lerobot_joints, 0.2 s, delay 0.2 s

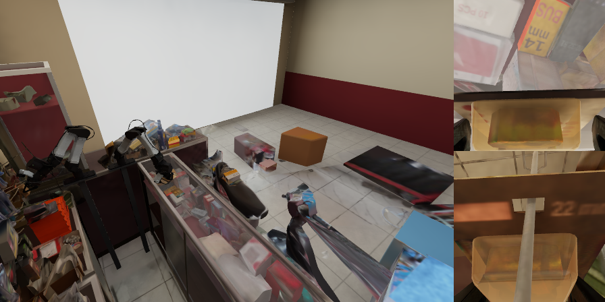R joints -77 57 12 10 13 13, 28 -436 241, -3 -82 -56, -100 8 -6, 58. L joints 33 131 72 -31 -27 100, 269 410 83, -25 37 -89, -91 -40 9, 90. Camera 1678 -72 1142, -68 53 -50, 62 79 0
{"right_j1.pos": -77.1, "right_j2.pos": 56.7, "right_j3.pos": 11.9, "right_j4.pos": 9.7, "right_j5.pos": 12.5, "right_j6.pos": 12.7, "right_grip.pos": 59, "left_j1.pos": 32.6, "left_j2.pos": 131.0, "left_j3.pos": 71.8, "left_j4.pos": -31.4, "left_j5.pos": -26.7, "left_j6.pos": 100.0, "left_grip.pos": 91}

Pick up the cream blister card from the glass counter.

{"right_j1.pos": -77.3, "right_j2.pos": 57.9, "right_j3.pos": 11.4, "right_j4.pos": 11.3, "right_j5.pos": 13.7, "right_j6.pos": 12.2, "right_grip.pos": 71, "left_j1.pos": 20.6, "left_j2.pos": 119.0, "left_j3.pos": 74.5, "left_j4.pos": -44.4, "left_j5.pos": -18.0, "left_j6.pos": 60.5, "left_grip.pos": 81}
